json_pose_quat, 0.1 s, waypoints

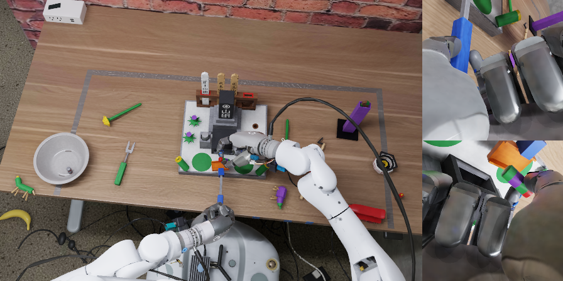R 448 1 107, -36 54 -76, -93 -27 25, 11, tips -20 -153 235, -18 -171 236, -2 -142 143, 18 -144 136, 36 -150 126. L 312 -4 73, 89 -2 -45, 0 -100 5, 13, tips -41 152 228, -42 173 229, -14 143 136, 7 145 130, 26 152 122. Camera -9 -10 1352, 38 4 -92, 10 -100 0
{"right": {"position": [0.448, 0.001, 0.107], "rotation": [0.099, -0.723, 0.597, 0.333], "gripper": 0.011, "thumb": [-0.020, -0.153, 0.235], "index": [-0.018, -0.171, 0.236], "middle": [-0.002, -0.142, 0.143], "ring": [0.018, -0.144, 0.136], "little": [0.036, -0.150, 0.126]}, "left": {"position": [0.312, -0.004, 0.073], "rotation": [0.023, 0.850, 0.015, 0.525], "gripper": 0.013, "thumb": [-0.041, 0.152, 0.228], "index": [-0.042, 0.173, 0.229], "middle": [-0.014, 0.143, 0.136], "ring": [0.007, 0.145, 0.130], "little": [0.026, 0.152, 0.122]}}

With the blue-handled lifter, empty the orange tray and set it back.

{"right": {"position": [0.448, 0.005, 0.101], "rotation": [0.106, -0.727, 0.596, 0.324], "gripper": 0.005, "index": [-0.019, -0.172, 0.236]}, "left": {"position": [0.311, -0.004, 0.073], "rotation": [0.023, 0.851, 0.015, 0.525], "gripper": 0.001, "thumb": [-0.042, 0.152, 0.228]}}
